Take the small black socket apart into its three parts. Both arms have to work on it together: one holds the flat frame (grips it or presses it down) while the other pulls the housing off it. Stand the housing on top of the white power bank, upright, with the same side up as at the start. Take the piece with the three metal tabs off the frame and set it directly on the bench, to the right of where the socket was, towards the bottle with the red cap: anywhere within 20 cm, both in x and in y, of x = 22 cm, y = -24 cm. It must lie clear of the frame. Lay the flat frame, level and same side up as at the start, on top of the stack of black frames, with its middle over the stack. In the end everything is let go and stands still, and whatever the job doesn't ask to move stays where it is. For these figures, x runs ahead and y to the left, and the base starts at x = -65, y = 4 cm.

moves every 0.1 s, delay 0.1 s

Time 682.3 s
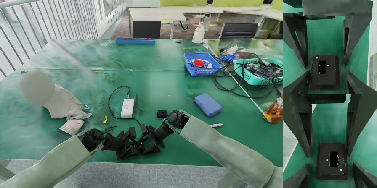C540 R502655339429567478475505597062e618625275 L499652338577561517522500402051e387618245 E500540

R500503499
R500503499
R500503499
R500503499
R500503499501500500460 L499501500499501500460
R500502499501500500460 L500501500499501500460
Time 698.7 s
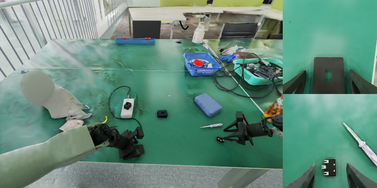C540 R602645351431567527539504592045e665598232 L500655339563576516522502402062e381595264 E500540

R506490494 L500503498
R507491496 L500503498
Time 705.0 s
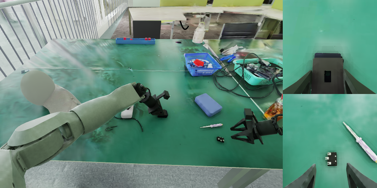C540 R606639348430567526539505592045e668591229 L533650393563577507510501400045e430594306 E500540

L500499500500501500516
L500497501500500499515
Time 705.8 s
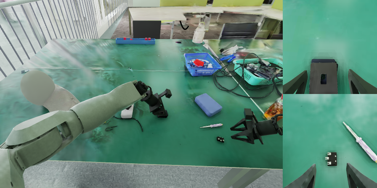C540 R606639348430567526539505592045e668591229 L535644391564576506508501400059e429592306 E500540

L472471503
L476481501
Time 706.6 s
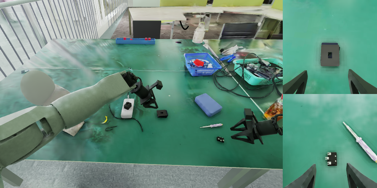C540 R606639348430567526539505592045e668591229 L523633392564576507509502400059e419587304 E500540

hold
hold
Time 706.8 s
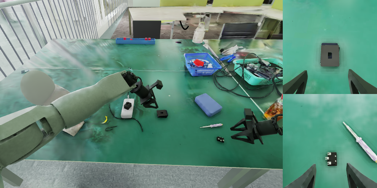C540 R606639348430567526539505592045e668591229 L523633392564576507509501400059e419587304 E500540

hold
hold
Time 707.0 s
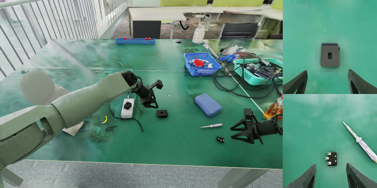C540 R606639348430567526539505592045e668591229 L523633392564576507509501400059e419587304 E500540

hold
hold
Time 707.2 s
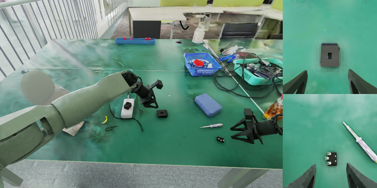C540 R606639348430567526539505592045e668591229 L523633392564576507509501400059e419587304 E500540

hold
hold
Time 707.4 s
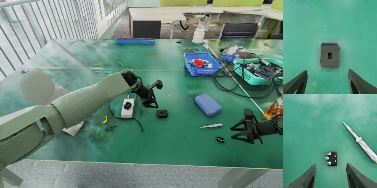C540 R606639348430567526539505592045e668591229 L523633392564576507509501400059e419587304 E500540

hold
hold
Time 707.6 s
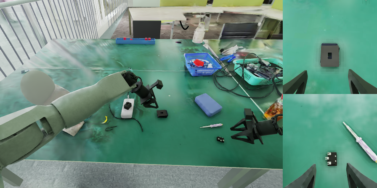C540 R606639348430567526539505592045e668591229 L523633392564576507509501400059e419587304 E500540

hold
hold
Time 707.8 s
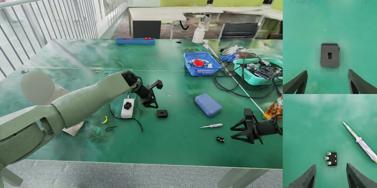C540 R606639348430567526539505592045e668591229 L523633392564576507509501400059e419587304 E500540

hold
hold
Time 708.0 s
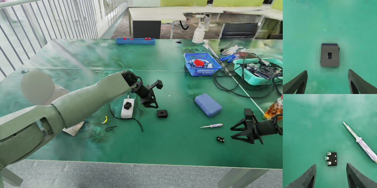C540 R606639348430567526539505592045e668591229 L523633392564576507509501400059e419587304 E500540

done
